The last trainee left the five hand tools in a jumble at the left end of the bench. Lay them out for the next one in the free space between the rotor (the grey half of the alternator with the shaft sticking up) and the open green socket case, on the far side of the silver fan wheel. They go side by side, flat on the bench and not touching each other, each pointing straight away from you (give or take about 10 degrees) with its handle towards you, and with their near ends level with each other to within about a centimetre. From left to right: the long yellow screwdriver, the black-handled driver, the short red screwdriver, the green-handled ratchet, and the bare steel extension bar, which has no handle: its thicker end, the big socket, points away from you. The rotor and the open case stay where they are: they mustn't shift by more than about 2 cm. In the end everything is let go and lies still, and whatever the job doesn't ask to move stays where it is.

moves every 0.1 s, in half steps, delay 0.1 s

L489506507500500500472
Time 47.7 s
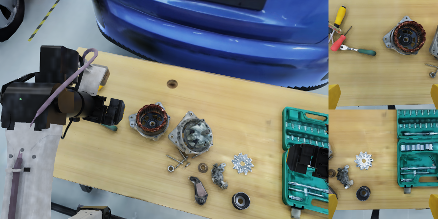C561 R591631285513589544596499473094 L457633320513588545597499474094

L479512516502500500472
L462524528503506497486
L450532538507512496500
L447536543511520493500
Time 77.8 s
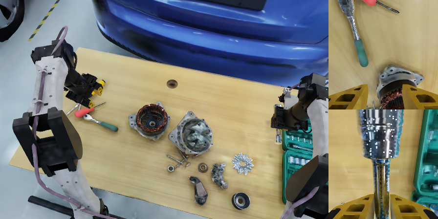C561 R603684330501599514597503477014 L440675350525597507546482587034

R525540492495510495490 L435614471467490525500
R525534492495508495490 L445616465464494522500
R525532492495508495490 L446614460464494520500
R523528492497508497490 L448608460466496519500
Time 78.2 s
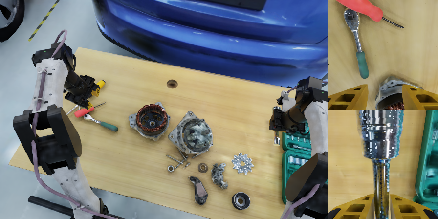C561 R604688330501599513597502476014 L437680352522597508542484589034

R523528492497508497490 L450604459466496519500
R523526492497508497490 L453602461468498519500
R523524492497508497490 L453604461468498519500
R523522494497508497490 L454604458466498519500
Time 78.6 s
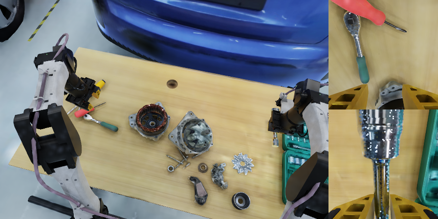C561 R604691330501599513597502476014 L437683352521597508542484589034

R523520492497508497490 L454600458466498519500
R525518494497508495490 L454594458468498519500
R525516492495508495490 L454590458468498519500
R525514492495508497490 L456588458468498519500
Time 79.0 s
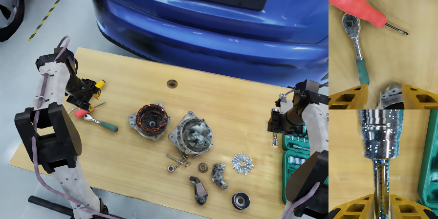C561 R604691330501599513597502476014 L436685352521597507542484590034

R523514494497508497490 L454586458468498519500
R523512494497508497490 L454586458468498519500
R523512494497508497490 L456586458468498519500
R523510494497508497490 L456586458468498519500
R523510494497508497490 L454586458468498519500
R523512494497508495490 L454586458468498519500
R523510494497508495490 L456586458468498519500
R523512494497508497490 L456586458468498519500
R523510494497508497490 L454586458468498519500
R523510494497508497490 L454586458468498519500
R523510494497508497490 L454586458468498519500
R523510494497508497490 L454586458468498519500
R523510494497508495490 L456586458468498519500
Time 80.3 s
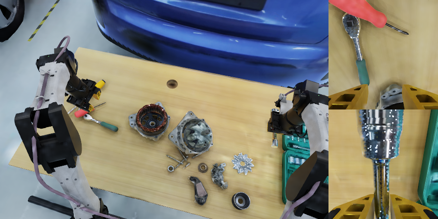C561 R604692330501599513597502476014 L436686352521598506542485590034

R523510494497508495490 L459576461472498518500
R523510494497508497490 L466552474480500518500
R523510494497508497490 L471534483486500516500
R523510494497508497490 L471532485486500516500
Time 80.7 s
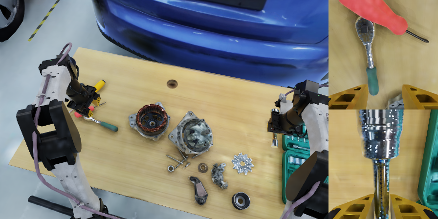C561 R604692330501599513597502476014 L434692348520598499541493591034

R523512494497508497490 L471532485488500516500
R523510494497508497490 L473532484488502516500
R523510494497508497490 L473532484487502514500
R523512494497508495490 L473532482485502514500
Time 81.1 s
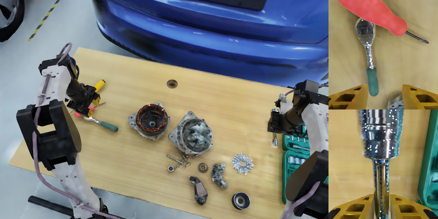C561 R604692330501599513597502476014 L434692349519598499541493591034

R523510494497508495490 L473532482485500514500
R525514494497508495490 L473538482485500514500
R525518494497508497490 L472544480486500516500
R525520494497508497490 L472550478486500516500
R525524494497510497490 L471552476483500515500
R527526491495510495490 L471550475483500515500
R527528491495510495490 L471552476484500517500
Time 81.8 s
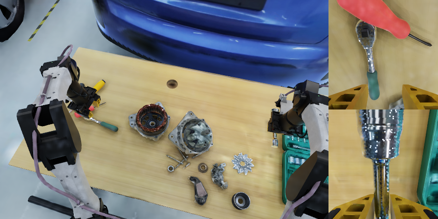C561 R604692330501599513597502476014 L434694348519598499541493591034

R525524492495508495490 L471550476483500515500
R525524492495508495490 L473550474483500515500
R527524491497510495490 L473552476483500515500
R527526491497510497490 L473554474481500515500
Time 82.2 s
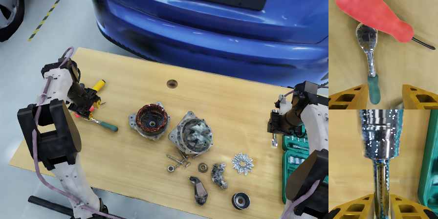C561 R604694330501599513597502475014 L434696348518598499541493591034

R526526489495510497490 L471554475482500517500
R526524489495510497490 L470556473484500517500
R527524491497510495490 L472556472484500517500
R525522492497508495490 L472548472483500515500
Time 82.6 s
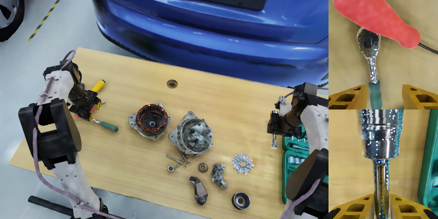C561 R605696330502599512597502474014 L433699347517598498541494591034

R525522492495508495490 L473546474483500515500
R527524491495510495490 L471550475483500515500
R527526491495510495490 L470554473481500515500
R529526493497510495490 L472556470481500515500
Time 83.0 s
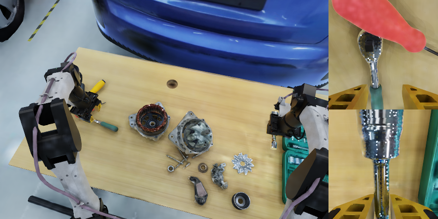C561 R605697330502599512597501474014 L433701347517599498541495591034

R529526493497510495490 L472556472482500517500
R527524491497510495490 L472550472483500515500
R526526489495510495490 L472548472483500515500
R526528489495510495490 L472550472483500515500
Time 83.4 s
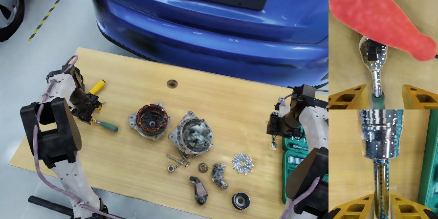C561 R606698330503599512596501473014 L433704346516599497541496591034

R528530489495510495490 L472552470481500515500
R528530489495510495490 L474556470481500515500
R528526489495510495490 L474552470484500517500
R526528489497510497490 L474544472484500517500
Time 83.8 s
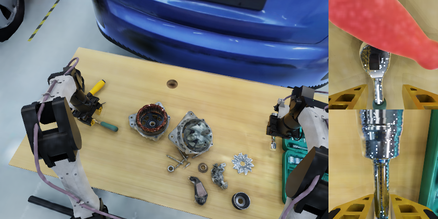C561 R606700330503599511596500473014 L432707346516599496540497591034

R524530490497508497490 L474536472483500515500
R524530488495508497490 L478528477487500512500
R522526490495508497490 L480524480488500509500
R522524490497508497490 L485520483490500509500
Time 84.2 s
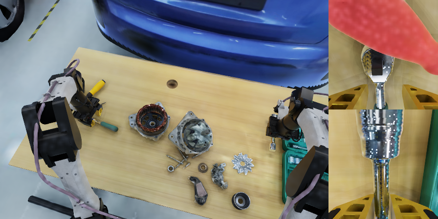C561 R607703330503599511596500472014 L432707345515599496540498592034

R523522492497508497490 L488516485491500506500
R522522490497508497490 L490512486493500506500
R522520490497508497490 L493510487493500506500
R522524490495508497490 L490510486493500506500
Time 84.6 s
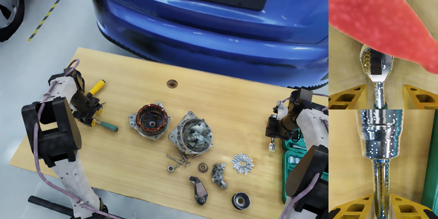C561 R607704330503599512596500472014 L432707346516599496540497592034

R522528490495508497490 L488510487494500508500
R522532490497508497490 L486512485492500508500
R522534490497508495490 L486512485492500510500
R522534488495508497490 L484512486492500510500
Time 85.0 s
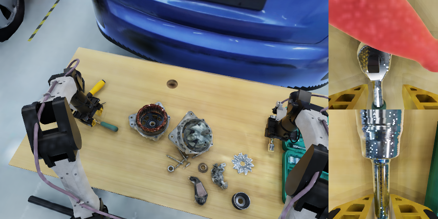C561 R607706330503599512596500472014 L433707346517598496540496592034

R518538483493508498490 L484512486492500510500
R518544483493508498490 L484512486492500510500
R500500500500500500490 L500500500500500500500
hold
R504502499
R506502499 L495502497
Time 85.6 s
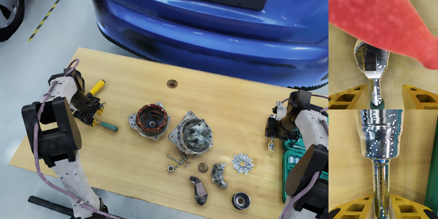C561 R607706331504599513596500472014 L434707346519598497540495592034

R508502498 L493502498
R506502499 L491502498
R506502499 L488504493496500507500
R508502498 L483506490495500512500
R508502498 L478510487493500514500
R506502499 L478512485491502515500
R506502499 L475514482492502517500
R506502499 L475514482490502517500
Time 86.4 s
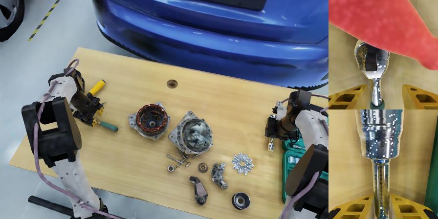C561 R607706331504599513596500472014 L433707346518598496539496592034

R506502499 L477514483491502515500
R508502498 L480510487493502512500
R506502499 L482510486492502510500
R506502499 L482510488492500510500
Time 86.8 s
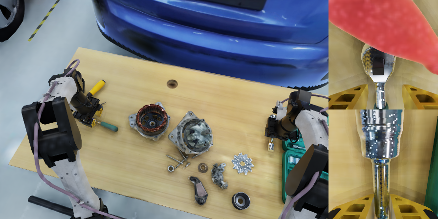C561 R607706331504599513596500472014 L432708345516599495540498592034

R506502499 L482510488494500510500
R506502499 L483510490494500510500
R506502499 L484510488492502510500
R506502499 L484510488492502510500
R506502499 L482510488494502510500
R504502499 L483510490494500510500
L484510488494500510500
L484510488494500510500
L484510488494502510500
L485510489494502510500
L483508490494502510500
L483508490494500510500
L483508490494500510500
L483508490494500510500
L483508490494502510500
L483508490494502510500
L485508489494500508500
L487508491496500507500
L488508493496500507500
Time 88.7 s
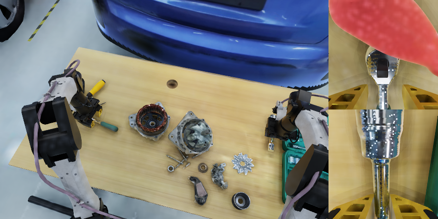C561 R607706331504599513596500472014 L432708345514599495540499592034

L489508490495500505500
L489508490495500505500
R500500500500500500514 L489508490495500505466
R500500500500500500508 L489508490495500505466
R500500500500500500506 L489508490495500505490
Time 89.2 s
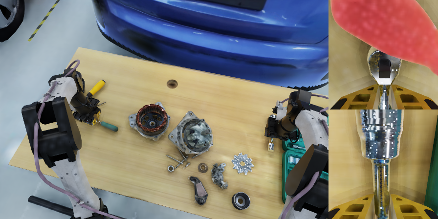C561 R607706331504599513596500472019 L432708344514599494540499592010

L490508492495502505491
L490508492495502505491
L490508494495500505491
L490508494497500505491
